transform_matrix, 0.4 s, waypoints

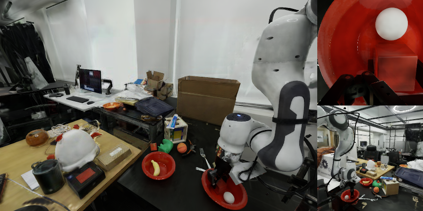R 416 65 37, 0 0 -100, 39 92 0, 57. Camera 331 521 563, 69 -63 -36, -67 -74 1
matrix: -0.921 0.389 -0.001 0.416 0.389 0.921 0.002 0.065 0.002 0.002 -1.000 0.037; gripper: 0.057

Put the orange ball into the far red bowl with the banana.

matrix: -0.921 0.389 -0.002 0.422 0.389 0.921 0.003 0.063 0.003 0.002 -1.000 0.082
